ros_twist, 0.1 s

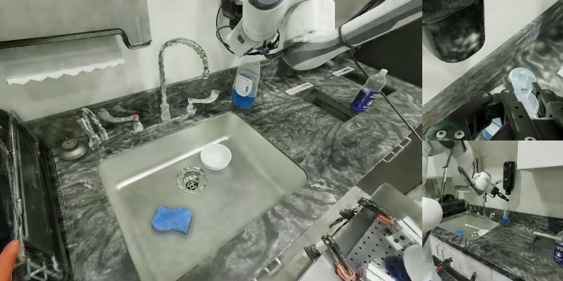R 727 -26 234, 54 -61 -58, -75 -67 2, 23. Camera 253 535 492, 54 -46 -70, -59 -80 8

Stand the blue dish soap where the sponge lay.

twist: {linear: {x: 0.000, y: 0.000, z: 0.000}, angular: {x: 0.00, y: 0.00, z: 0.00}}
gripper: {position: 0.000}
